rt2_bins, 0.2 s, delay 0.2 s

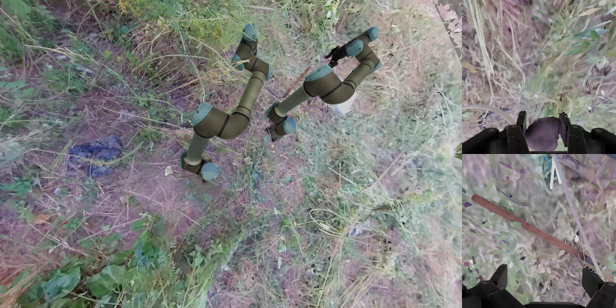R 291 -826 319, 12 8 -99, -72 69 -3, 88. L 508 -240 313, 0 -42 -91, 100 0 0, 42. Camera 64 443 1243, -3 -26 -97, -48 -84 24

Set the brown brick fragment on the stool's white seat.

0 182 202 135 137 122 156 0 128 128 128 128 128 128 248
